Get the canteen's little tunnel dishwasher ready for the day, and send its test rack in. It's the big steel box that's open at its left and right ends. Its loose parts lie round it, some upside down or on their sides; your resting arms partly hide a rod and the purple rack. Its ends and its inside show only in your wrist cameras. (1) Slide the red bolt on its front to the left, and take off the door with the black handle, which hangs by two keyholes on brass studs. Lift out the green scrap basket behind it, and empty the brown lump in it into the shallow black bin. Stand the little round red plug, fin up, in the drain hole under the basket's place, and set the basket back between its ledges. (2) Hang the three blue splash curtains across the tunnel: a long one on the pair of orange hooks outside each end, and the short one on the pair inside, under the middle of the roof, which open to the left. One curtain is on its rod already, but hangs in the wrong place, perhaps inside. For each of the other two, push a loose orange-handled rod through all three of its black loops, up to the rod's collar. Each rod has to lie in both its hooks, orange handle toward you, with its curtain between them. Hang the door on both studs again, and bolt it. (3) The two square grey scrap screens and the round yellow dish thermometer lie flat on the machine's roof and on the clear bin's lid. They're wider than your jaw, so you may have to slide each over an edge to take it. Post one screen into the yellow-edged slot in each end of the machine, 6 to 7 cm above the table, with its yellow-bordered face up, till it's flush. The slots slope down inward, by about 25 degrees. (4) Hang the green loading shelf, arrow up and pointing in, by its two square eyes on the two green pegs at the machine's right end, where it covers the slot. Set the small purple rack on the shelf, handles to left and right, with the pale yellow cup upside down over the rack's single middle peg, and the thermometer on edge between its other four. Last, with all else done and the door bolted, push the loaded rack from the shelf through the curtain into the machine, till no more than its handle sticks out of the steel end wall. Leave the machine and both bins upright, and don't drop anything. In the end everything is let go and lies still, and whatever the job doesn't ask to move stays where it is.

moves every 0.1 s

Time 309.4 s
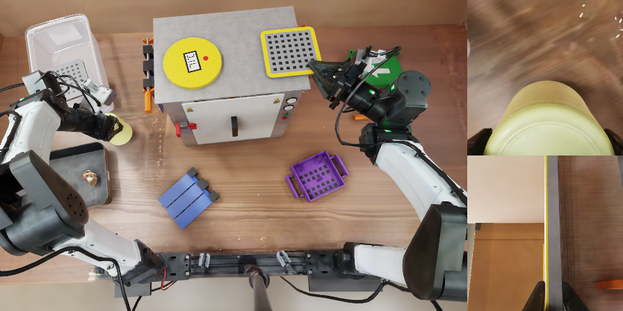C574 R542627339421500562500600500007 L414678326520592534592495460062

R507493497 L500455500506500504490
R510486495 L505452491506501504490
R512480492 L508446488506502504490
R509481492 L504456494507501505490
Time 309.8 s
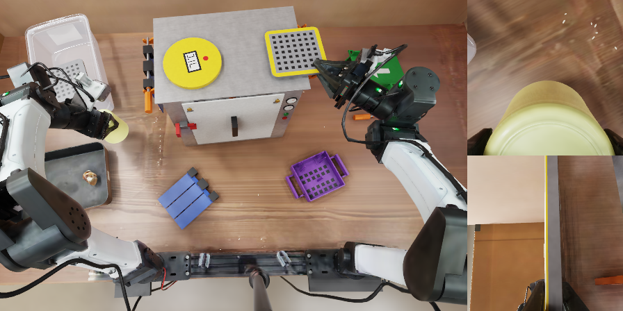C574 R545626339421502562500600496007 L416667323519592535591496459062

R516478497503502500494 L508463489507502505490
R524473502504502500494 L514469479505503504490
R532469505504503499494 L520469469505503503490
R524473502504502499494 L517478473503503503490
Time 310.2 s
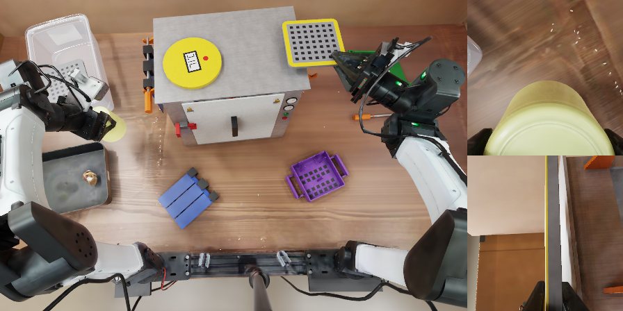C574 R555621341425503566500600496007 L420656318517590540590502457062

R523483504504502498494 L520484473502503501490
R526490507504502497494 L525489471501503500490
R534492511503503496494 L531489465500504500490
R526495509503502497494 L524488473
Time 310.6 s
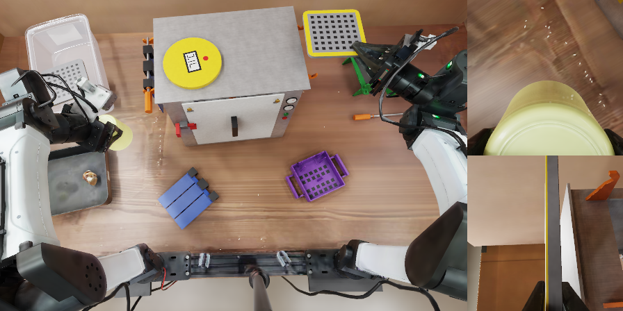C574 R565619345428504569501600496007 L428651310518590541588503453062

R524500508504501495494 L525491475501503500490
R524505510505501493494 L529496473499503498490
R531508513505503492494 L536497468498503497490
R523506509505502493494 L526496475
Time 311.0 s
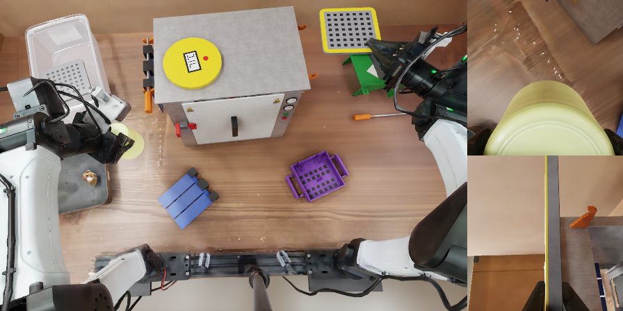C574 R574623349431507572506600496007 L437648303521589540585503447062

R517513507505500491494 L527498476499501497490
R512519507505499490494 L531502475497502496490
R514527509506499488494 L538503471495503496490
R511521507506499490494 L528502477497501497490
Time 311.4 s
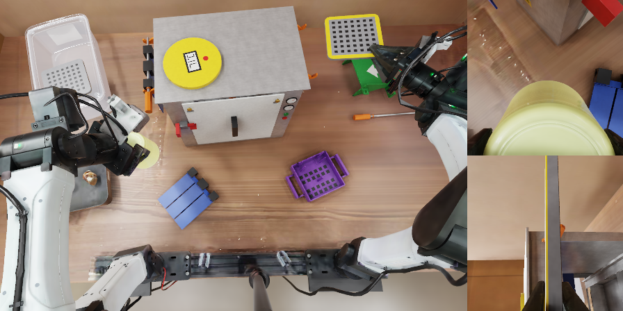C574 R579632352432512573513599497007 L448647297526589537581501441062

R505522505506497490494 L528502479496500497490
R500525503505496490494 L531504479495501496490
R497532503505495489494 L537505477494502496490
R497525502504495491494 L526505481495500497490
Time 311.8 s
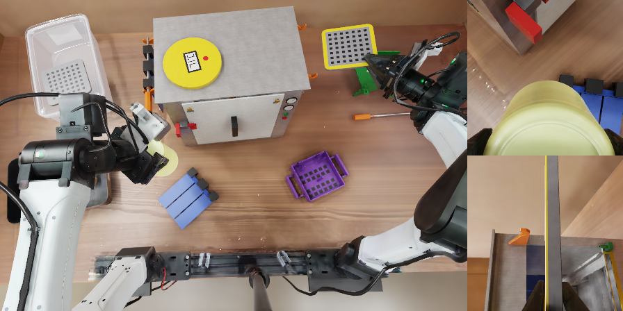C574 R581643354432517572522598498007 L460646293532589532576496435062

R494526500504494491494 L526505484494500498490
R492529498504494491494 L530505486493500498490
R491534498505493490494 L537505486493501498490
R490527498503494492494 L525505490494499499490
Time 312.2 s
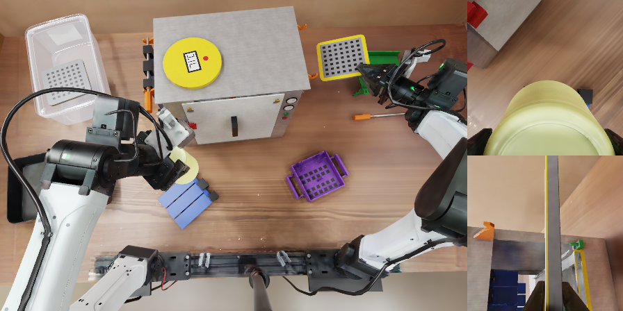C574 R581653354431522569530595500007 L472646289538589525570490429062

R489530496502494493494 L525503495495498500490
R488532495503494492494 L529501500496498500490
R489539494502494491494 L536498503497499500490
R489534493501495493494 L525496505499497500490
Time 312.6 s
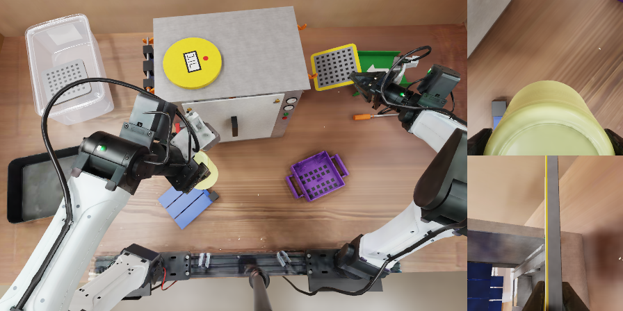C574 R580662354430526567537593503007 L484647287539590517566485426062

R484528492500495495494 L526496507500496500490
R479522491500496496494 L530495508501497500490
R475522490500496497494 L537495509501498500490
R478519491499497498494 L525497508500496500490
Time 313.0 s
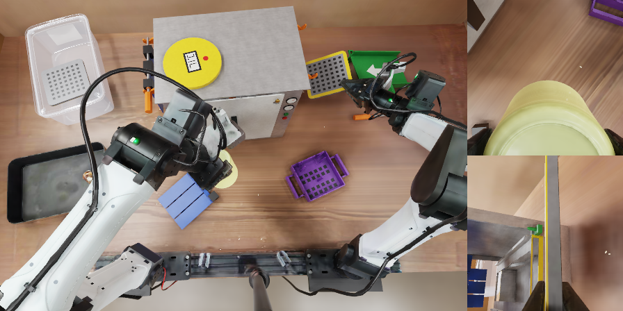C574 R576668353430529565542591505007 L496647288541590515563484424062

R477516492 L526497509501496500490
R474512492 L530497510502496501490
R470511491498498501494 L538497511503497500490
R475509491496499503494 L526499509502496501490
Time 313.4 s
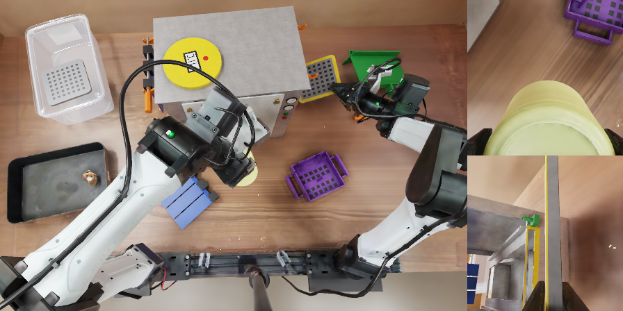C574 R569671352429530564544590507007 L508647289541590513561484422062

R485505493496500503494 L525499509503495501490
R492502494497500503494 L530499510504495500490
R494501494498500502494 L538499510504496500490
R493501494 L526501508502495500490
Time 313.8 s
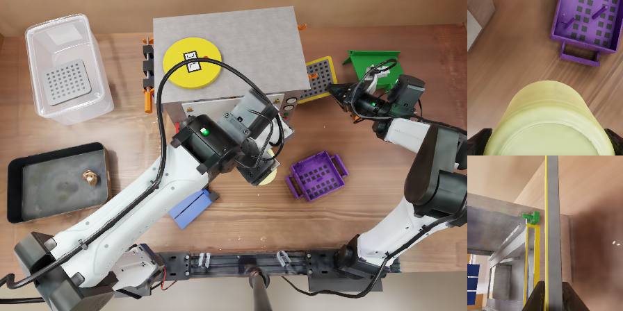C574 R568672352429530564543590505007 L519649290542590514559484421062

R493501494 L526502509503495500490
R494500495 L530501509504495500490
R495497497 L539502509504496500490
R498496498 L528503507503495501490
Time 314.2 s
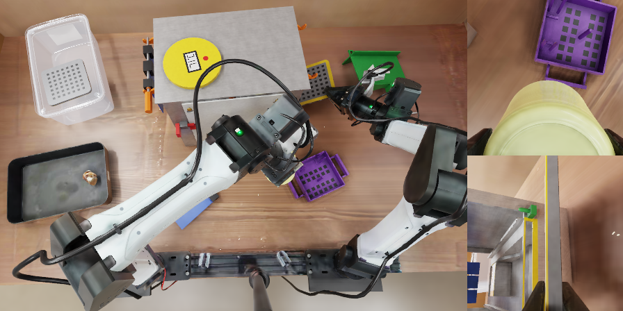C574 R566674350429531563542591503007 L531651291542590514558485420062

R499495499 L527505508504495501490
R499494500 L530505508505494500490
R499494500 L537507508506495500490
R499495500 L526506506504495501490
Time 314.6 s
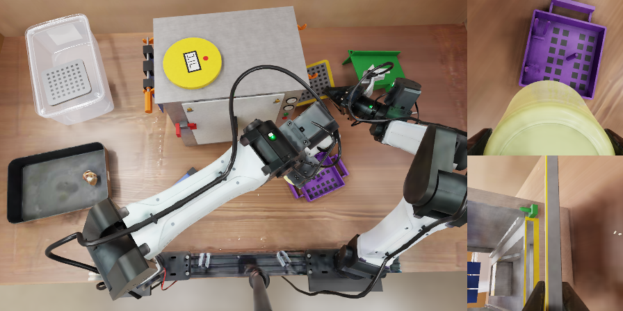C574 R566673350429530563542591504007 L542654291541590516558487420062

R500496500 L525509507504494501490
L529510508505493501490
L534512506506494502490
L525512505505494502490
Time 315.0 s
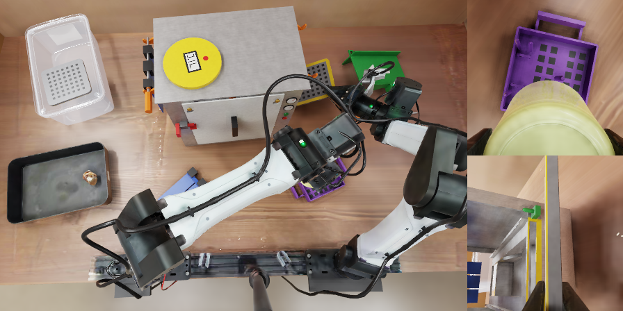C574 R566672350429530564542591504007 L553659290539590517559490420062

L519511507506494502490
L515508509506493502490
L515507508506493502490
L513507507505494502490
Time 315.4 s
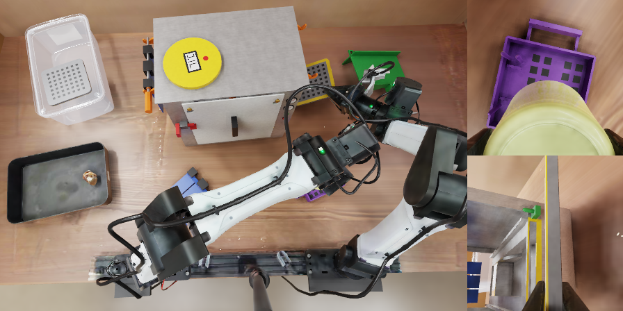C574 R566672350429530564542591504007 L559664290536591520560494420062

L510506507505494502490
L507504508505494501490
L506503508505495501490
L506502507504495501490
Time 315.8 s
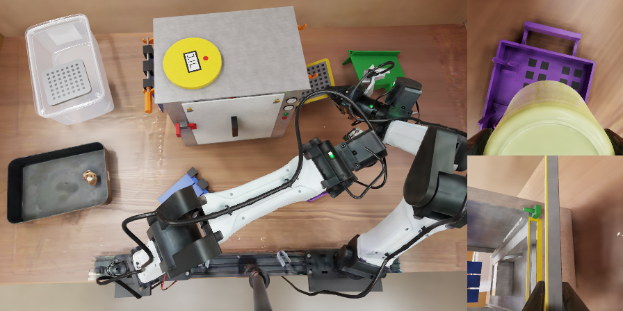C574 R566672350429530563542591504007 L561666289534591522561496421062

L507502508504495501490
L506502507504495501490
L503502506504495501490
L500500506504495501490
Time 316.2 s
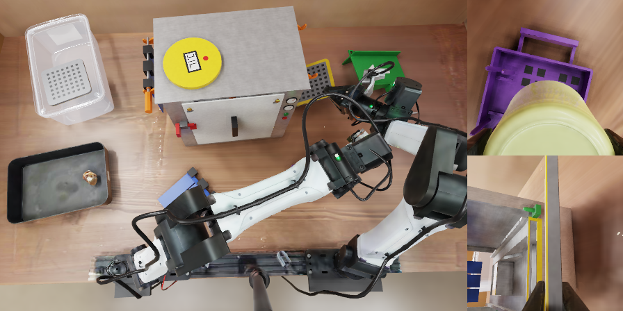C574 R566672350429530563542591504007 L564668289534591523561497421062

L499498507503496501490
L499498508503496500490
L498498507503496500490
L498499507503496501490
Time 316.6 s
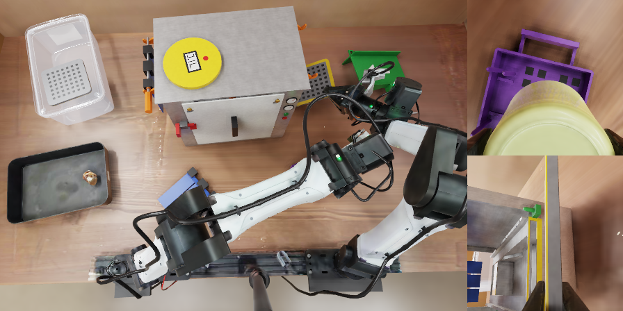C574 R566672350429530563542591504007 L564667290533591524562498422062

L498499506502496501490
L499499505502497500490
L499500503
hold
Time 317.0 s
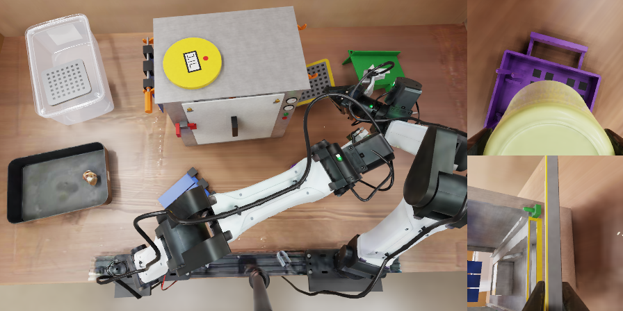C574 R566672350429530563542591504007 L563667291532591527564500423062

hold
hold
hold
hold
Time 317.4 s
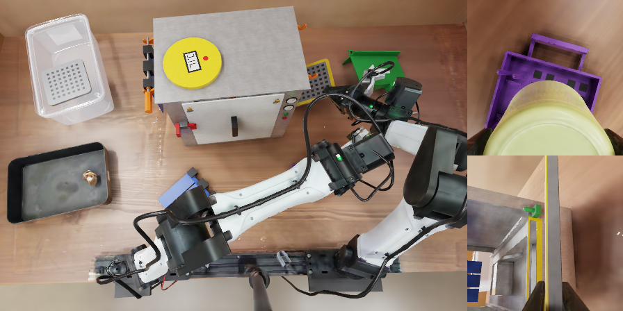C574 R566672350429530563542591504007 L564667291532591527565500424062

hold
hold
L499510499499501501490
L499518498498501502490
L497524497497501503490
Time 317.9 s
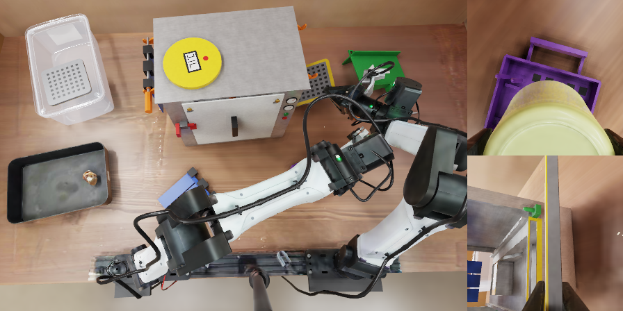C574 R566672350429530563542591504007 L564668292533590528565500424062

L497527497497501504490
L497526497497501503490
L497523497497501503490
L497523497497501502490
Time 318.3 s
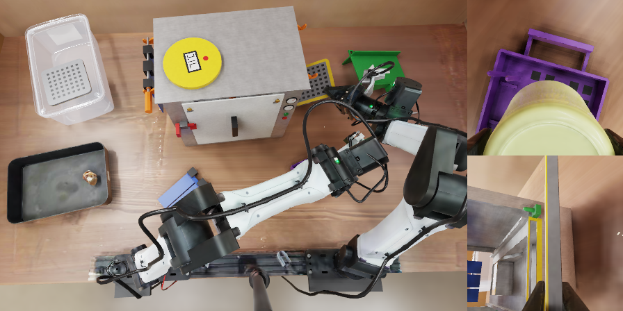C574 R566672350429530563542591504007 L564674292532591527565500424062

L497522497498501502490
L496521497498501502490
L496519497497501503490
L497517497497501502490
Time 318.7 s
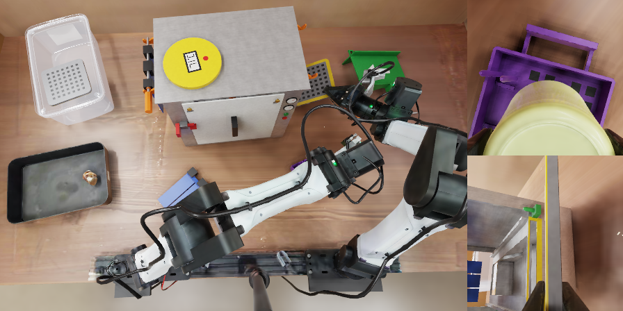C574 R566672350429530563542591504007 L564677292532591527565500424062

L497517497498501502490
L497518497498501502490
L496519497498501502490
L496516497498501502490
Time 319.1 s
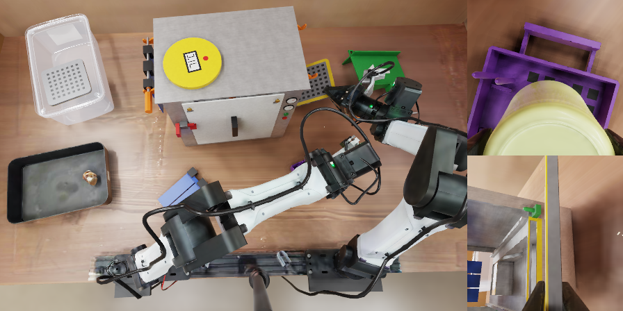C574 R566672350429530563542591504007 L564680292532591527565500424062

L496513497497501502490
L497510497497501502490
L497509497498501502490
L498509497498501502490
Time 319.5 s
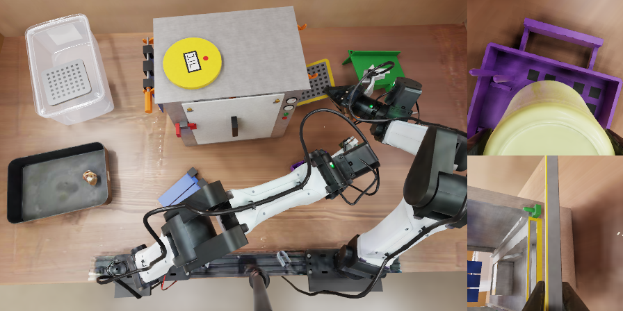C574 R566672350429530563542591504007 L564681291532591527565500424062

L497508498498501502490
L497507498
L498505497
L499503498
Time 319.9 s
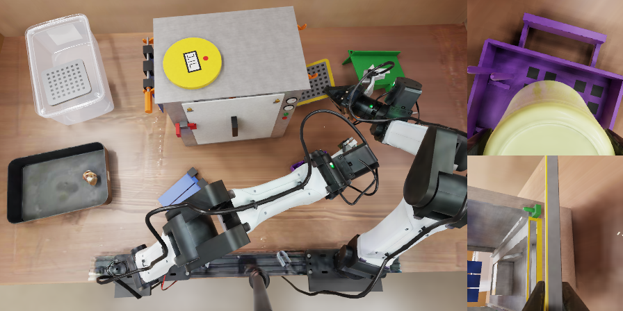C574 R566672350429530563542591504007 L564682291531591527564500424062

L499502498
L499502499
hold
hold
hold
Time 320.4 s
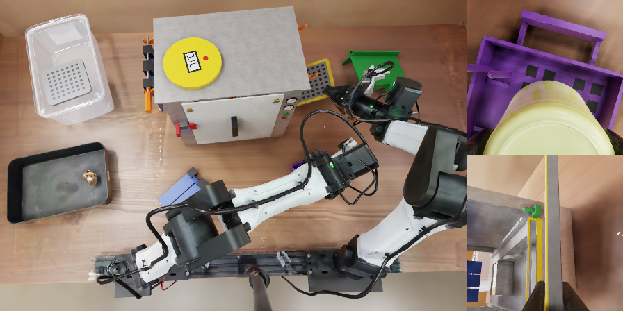C574 R566672350429530563542591504007 L564683291531592526564500423062

L499500500500501500532
L499500500500500500532
L500500499500500500524
hold
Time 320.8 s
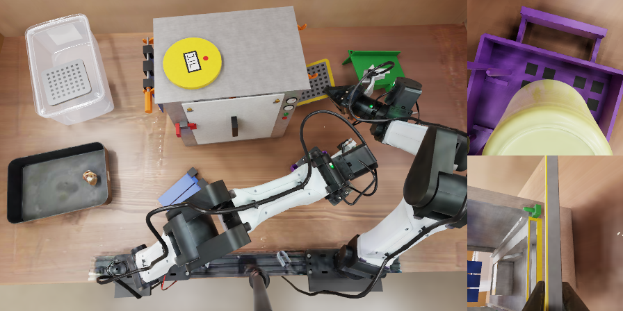C574 R566672350429530563542591504007 L563683291530592525564500423092

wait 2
L495485497
L489472494
L488463493
L483451498502498496500
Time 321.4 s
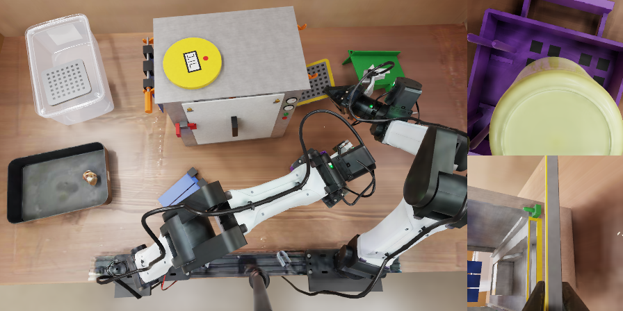C574 R566672350429530563542591504007 L559681289526594523564502423092

L477448503503496495500
L472450505503495496500
L478462507503495496500
R495499500 L475466510502494497500
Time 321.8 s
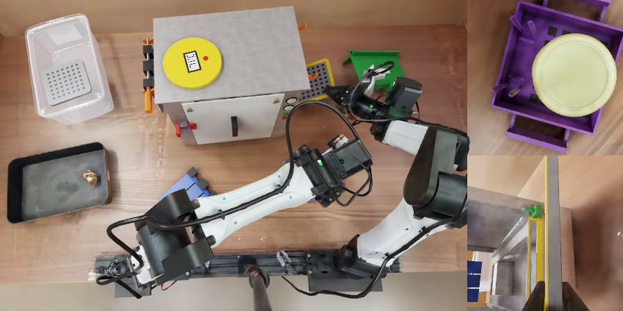C574 R566672350429530563542591504007 L552670288526593524565501424092

R491498499 L469467510502494498500
R487497498499499500494 L464463511503493498500
R488498498 L473464510504495497500
R489501497 L473463510504495496500
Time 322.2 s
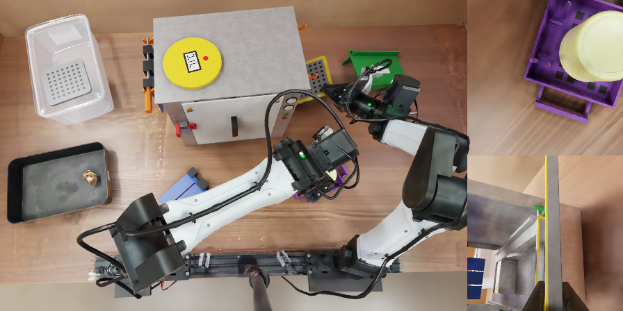C574 R563670350428529563542590507007 L542663289524594525569501428092

R489503497497501500494 L469465511504494497500
R487504497497501501494 L462463512505493498500
R489505496497501501494 L472467511505495497500
R492508495496501501494 L471466511506495497500
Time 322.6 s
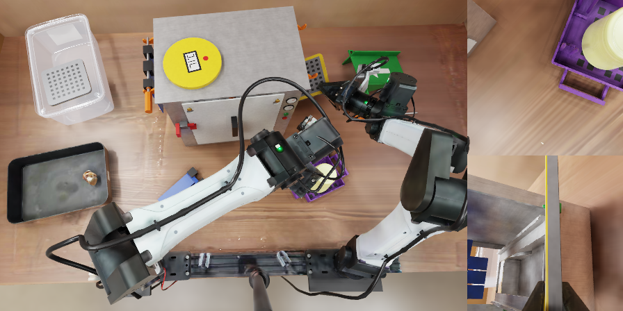C574 R561668351427528562542590509007 L533656291524593527573501432092

R493510494495502501494 L467468511506495498500
R492511494495502501494 L461465513507493498500
R493511494496501501494 L469468512507494498500
R493511494496501500494 L469468511508494498500
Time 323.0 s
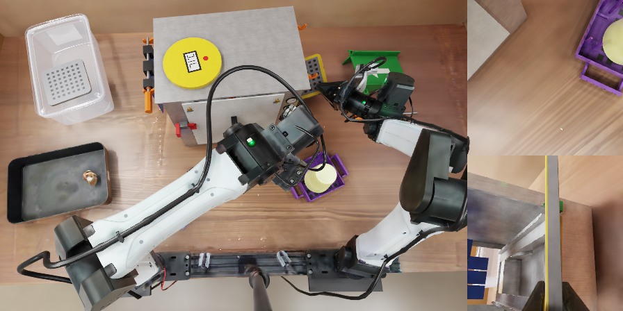C574 R560668351427529562542590508007 L524648293524592531577502436092

R493512494496502500494 L466469511508494498500
R492513494496502500494 L460466513508493498500
R493512494496501501494 L467470511508494498500
R495511494496501501494 L467471510508494498500
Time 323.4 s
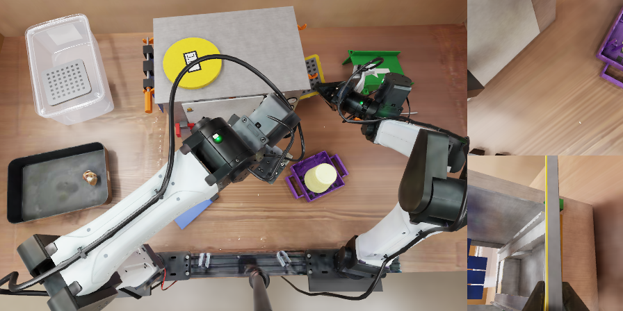C574 R558669351427529562543590508007 L514641296523590536580503440092

R497511494496502501494 L464472510508494498500
R497511494496502501494 L458469512509492498500
R497512494495502501494 L467472509508494498500
R497511494495501501494 L466473508508494499500
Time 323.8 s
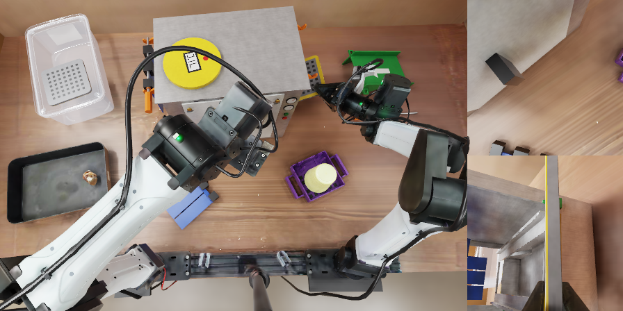C574 R558670350427529562542590507007 L504635298523588542584504446092

R497509496496501500494 L463474509508493500500
R498506497 L458470511510491499500
R498505498 L466472508510493499500
R499503499 L465473508510493499500
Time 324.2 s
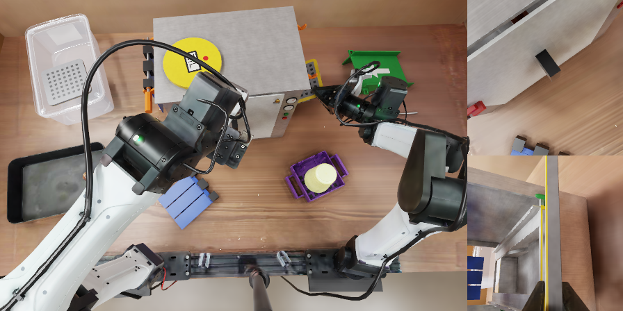C574 R557671349428531562542590505007 L494629301521585549588506453092

R500501500 L462474509509492500500
L456473510509490500500
L465475507509493500500
L465474508510493500500
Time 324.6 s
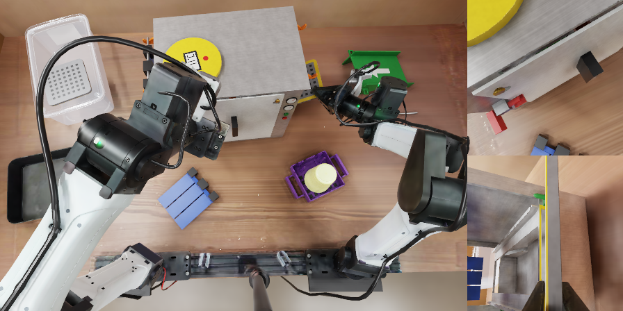C574 R557672349428531562542590504007 L483624304516582554592508461092

L461474510510491501500
L456473512510490501500
L467475509509492500500
L467475510510492500500
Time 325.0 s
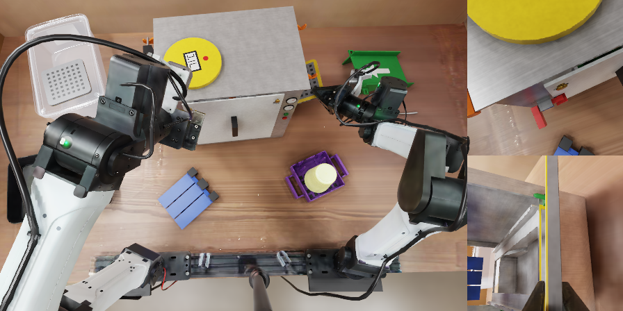C574 R557672349428531562542590504007 L472622307509581558595511470092

L464474513511492501500
L458473516511490501500
L469475511510493501500
L470478513509493501500
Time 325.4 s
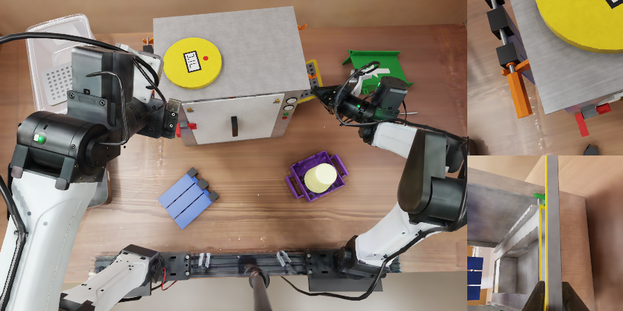C574 R557672349428531562542590504007 L460620311501578563597514481092

L467480517509492501500
L460482521508491502500
L471485517507494502500
L473489518506495502500
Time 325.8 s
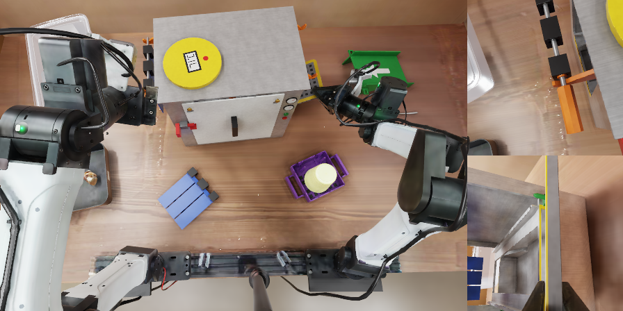C574 R557672349428531562542590504007 L449619317493576565598517492092

L471492520505494501500
L465497523504493502500
L474496518504495501500
L474496518504496501500
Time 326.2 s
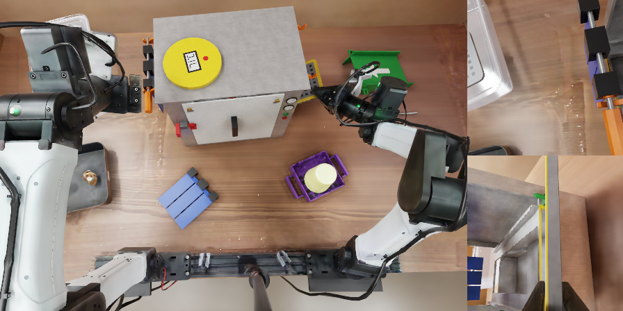C574 R557672349428531562542590504007 L439622323487575565598518499092

L472498519504495501500
L466504523503494502500
L475502518502496502500
L475504517502496502500
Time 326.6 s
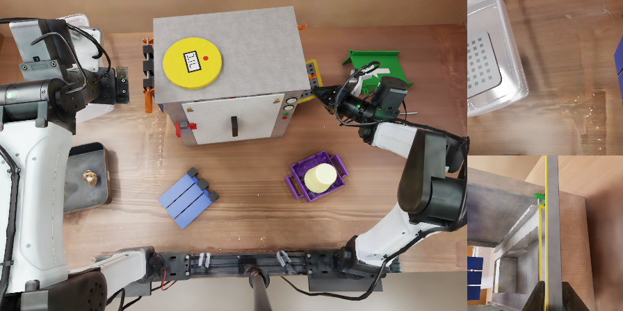C574 R557672349428531562542590504007 L430626329482575563598520505092

L473504520503496502500
L467508522502494502500
L475507517501496501500
L475506517502496502500
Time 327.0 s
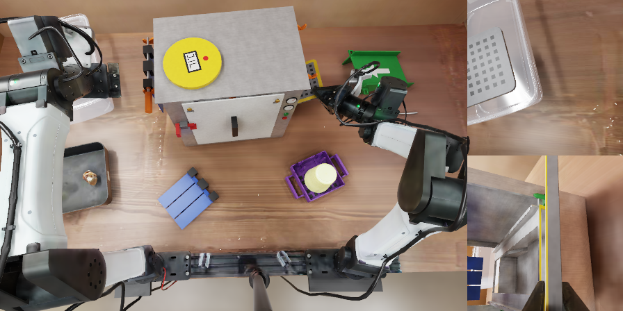C574 R557672349428531562542590504007 L421633334477576561597521510092

L473504520504496502500
L468510522503495503500
L474508517502496502500
L475509517502496502500
